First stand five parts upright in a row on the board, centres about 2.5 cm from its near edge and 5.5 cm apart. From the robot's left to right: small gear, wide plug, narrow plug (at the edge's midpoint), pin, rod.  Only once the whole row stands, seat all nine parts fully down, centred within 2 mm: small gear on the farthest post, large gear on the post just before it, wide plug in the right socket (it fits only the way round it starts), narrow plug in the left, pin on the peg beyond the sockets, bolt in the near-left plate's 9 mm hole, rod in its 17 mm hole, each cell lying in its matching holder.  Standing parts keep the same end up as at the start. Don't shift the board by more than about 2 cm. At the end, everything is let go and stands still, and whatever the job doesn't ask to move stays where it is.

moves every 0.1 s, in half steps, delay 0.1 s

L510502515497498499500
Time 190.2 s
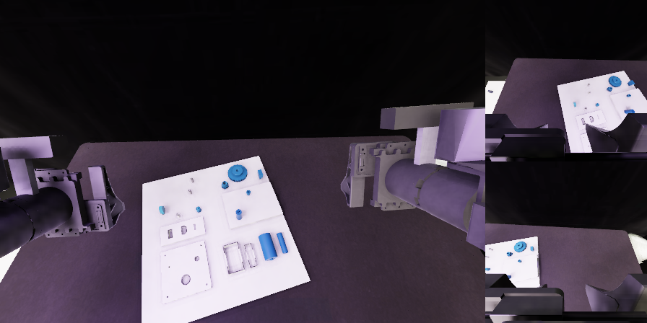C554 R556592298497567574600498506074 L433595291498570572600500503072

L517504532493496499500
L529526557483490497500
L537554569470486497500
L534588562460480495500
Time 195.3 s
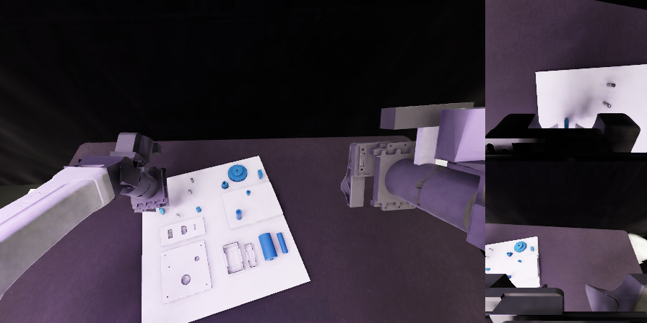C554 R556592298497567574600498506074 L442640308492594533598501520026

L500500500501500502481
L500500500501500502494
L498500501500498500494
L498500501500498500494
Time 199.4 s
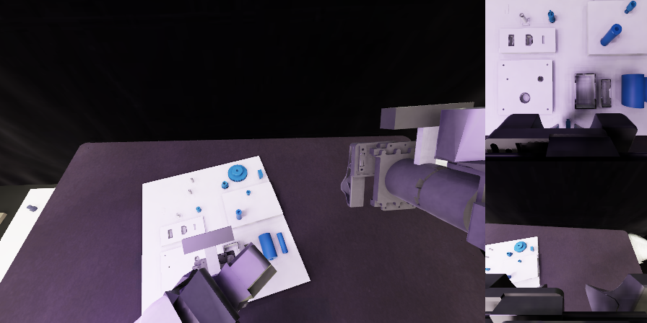C554 R556592298497567574600498506074 L488640257490594534597501526029

L503496501
L503488501
L503480501503500496500
L503472501504500494500
L500464500506500493500
L501446502506500493509
L499436503504500494509
L506420531506506495506
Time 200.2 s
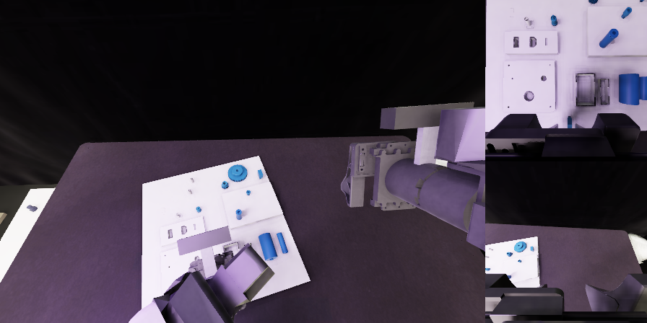C554 R556592298497567574600498506074 L487637256490594534597501526035

L512406558507512492500
L508414596510522493500
L498434618508530498500
L492466628504538505500
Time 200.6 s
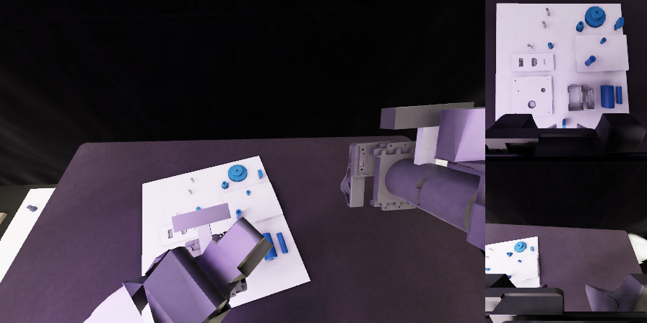C554 R556592298497567574600498506074 L488624266495592539597496522038

L493484630503546505500
L495490631504552505500
L498488631504554505500
L498492631506556504500
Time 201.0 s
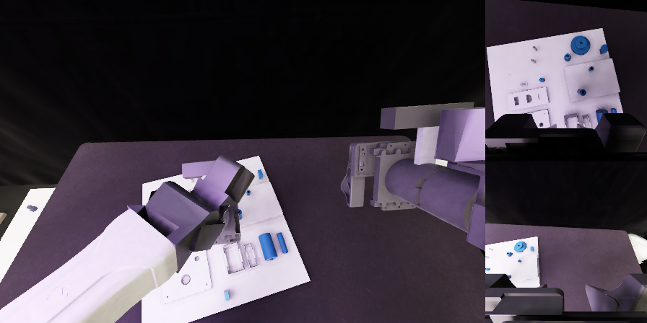C554 R556592298497567574600498506074 L487622288500591542600498505038

L500496635506554504500
L497508634506552504500
L497516634506550504500
L497532614505544502500
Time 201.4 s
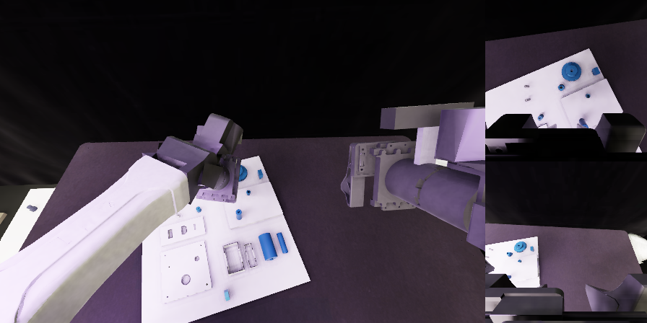C554 R556592298497567574600498506074 L486624310507589544599500483038

L498544598505538502500
L500548564503530501500
L502546541502524499500
L501526521501516497500
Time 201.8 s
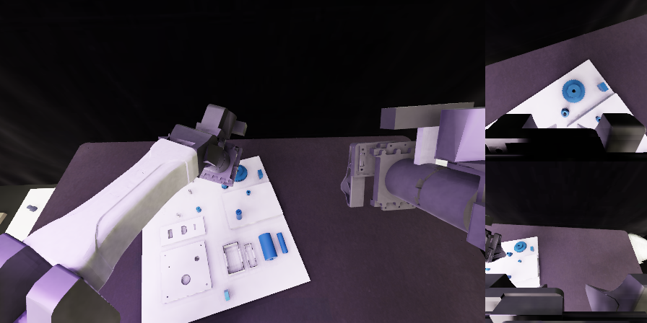C554 R556592298497567574600498506074 L486632324513589544595502468038

L500512513501510497500
L494508507497506499500
L494508505
L494508505
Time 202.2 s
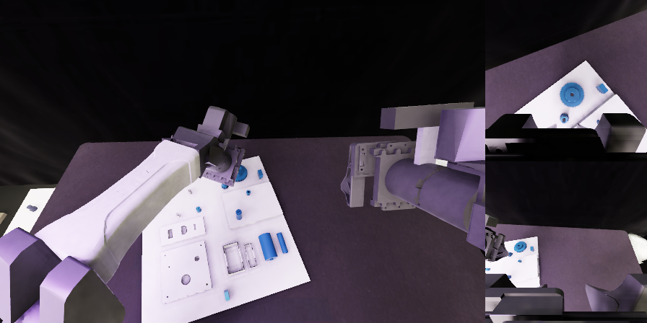C554 R556592298497567574600498506074 L487633326515588545593502463038

L494508505
L494506505
L498500505
L500496504
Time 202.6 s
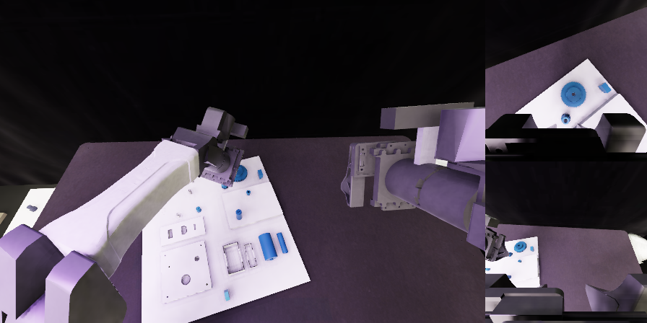C554 R556592298497567574600498506074 L486635326516589543593502463038

L504494503
L502498499
hold
hold
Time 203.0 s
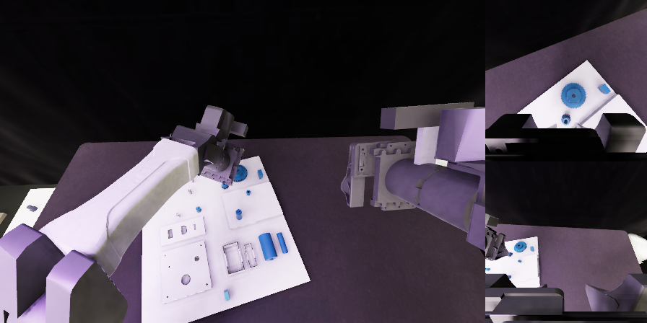C554 R556592298497567574600498506074 L486634327517589543593501462038

hold
L500508500
L502516504
L500524504
L501532506
L500536504
L498538501
L496534495
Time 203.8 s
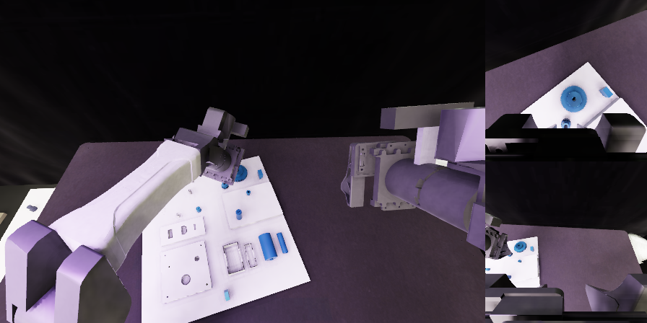C554 R556592298497567574600498506074 L487636328517588545593501462038

L494530492
L494526492
L494522492
L494522492
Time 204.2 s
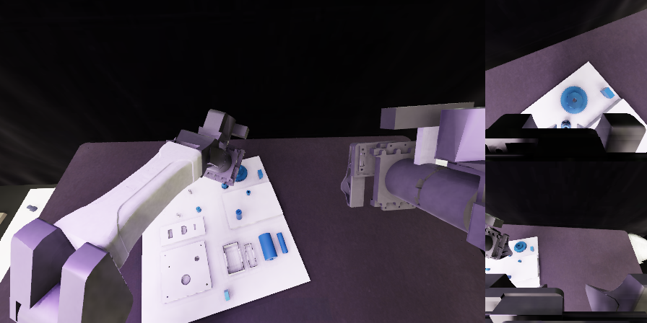C554 R556592298497567574600498506074 L487638328517588545593501462038

L494518492
L496510497
hold
hold
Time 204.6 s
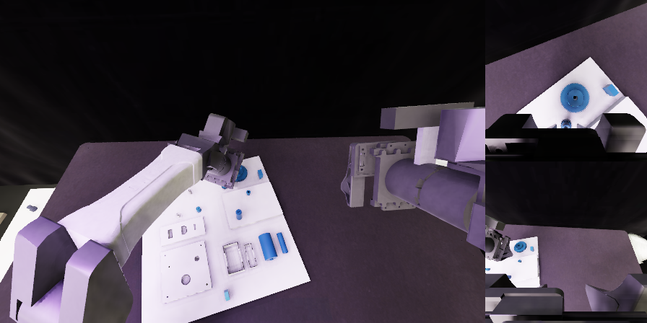C554 R556592298497567574600498506074 L486640327516589543593501462038

hold
hold
L499500498500500500473
L499500498500500500473
L499500498500500500481
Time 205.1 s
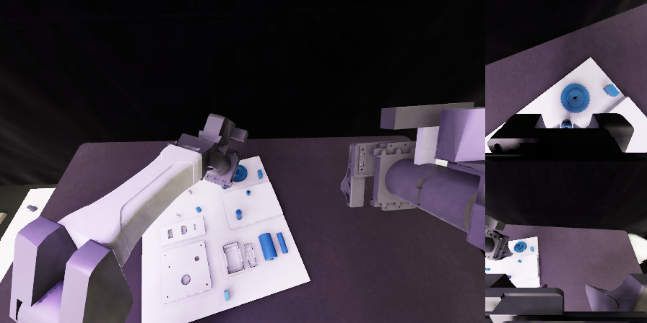C554 R556592298497567574600498506074 L486640327516589543593501462019

L500498500500500500493
L500498500500500500494
L500498500500500500494
hold
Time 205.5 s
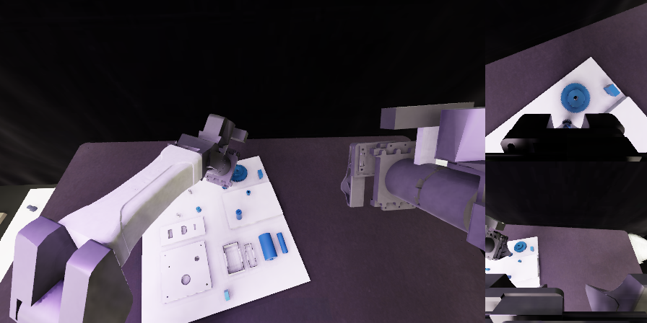C554 R556592298497567574600498506074 L486640327516589543593501462012

L501480502504500498490
L502460504507500497490
L502444504507500497490
L501426502507500497490
L497408475507502497490
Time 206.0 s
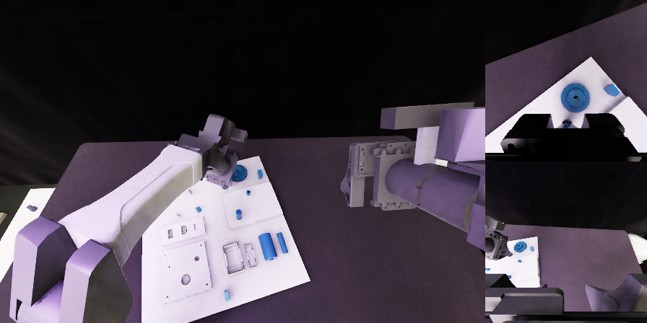C554 R556592298497567574600498506074 L486640327516589542593501462012

L496390458513504494490
L486392425515506495490
L480406401513508494490
L475436390509508496490
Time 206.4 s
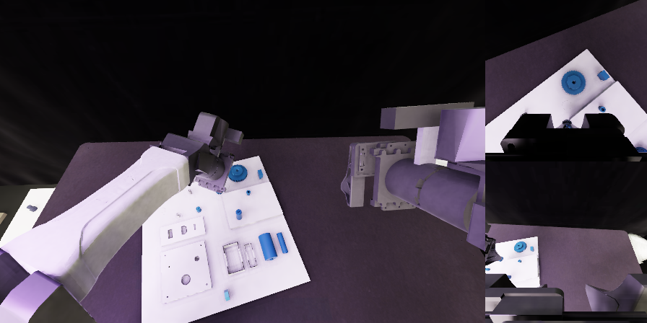C554 R556592298497567574600498506074 L482632317516589542592501462012

L476458385505510497490
L479470381505512497490
L479470381507514497490
L480468383507514497490
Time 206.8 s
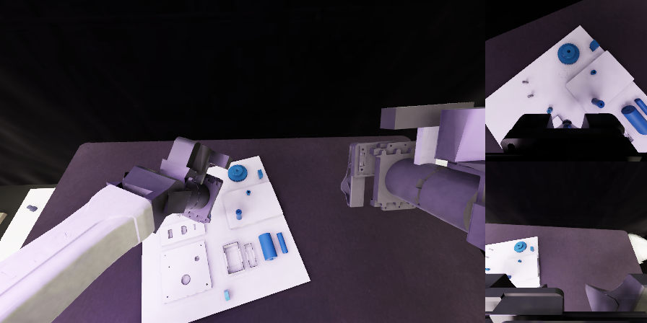C554 R556592298497567574600498506074 L476629297517590540591501458012

L480468388509512496490
L481476390509512496490
L477484387507512497490
L476494388505510497490
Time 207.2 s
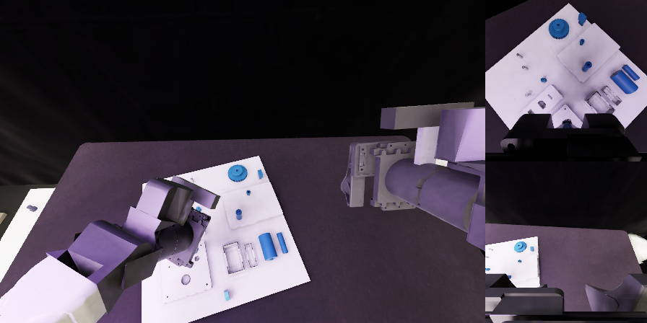C554 R556592298497567574600498506074 L471628277520590540589501454012

L476502388505508497490
L477516396504508498490
L480524410504504498490
L484530434
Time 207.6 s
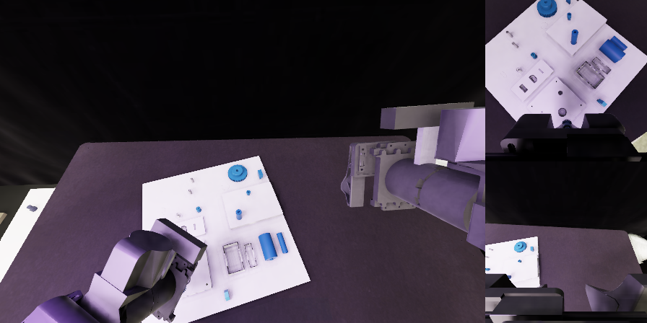C554 R556592298497567574600498506074 L466631258523589539586501448012

L489532454
L495530476
L499528489
L501520497
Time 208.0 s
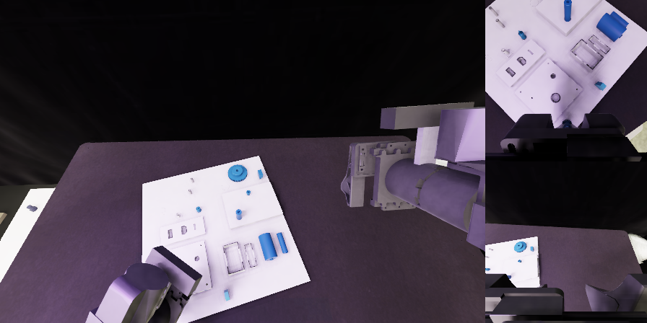C554 R556592298497567574600498506074 L464638250523590538585500447012

L501514502
L502502504
hold
hold
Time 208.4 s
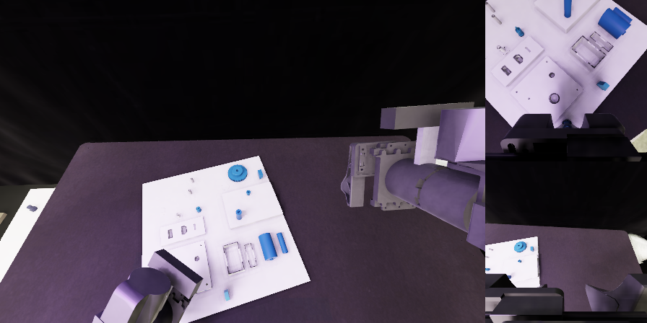C554 R556592298497567574600498506074 L464641250524589539585500448012

hold
L500498500503498501523
L500498500502498499523
L500500500502498499520
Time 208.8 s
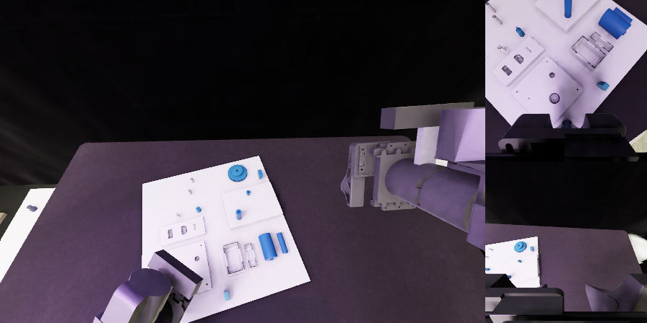C554 R556592298497567574600498506074 L464641250523589539585501448025

L501496502
L502494504
L502494504
L502496504
